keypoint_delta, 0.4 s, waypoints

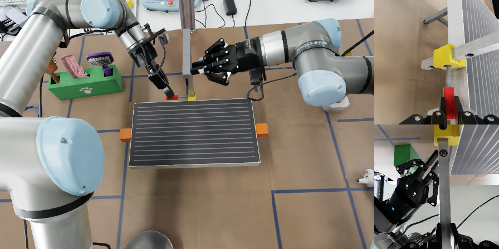R -9 519 393, -95 32 1, -1 0 -100, 14. L -94 654 401, 49 62 -61, 1 -71 -71, 14. Camera 813, -5 91 41, 100 6 0

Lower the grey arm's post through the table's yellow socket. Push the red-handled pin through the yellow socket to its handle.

R500504502498496481498494509 L517499500498512511499492492
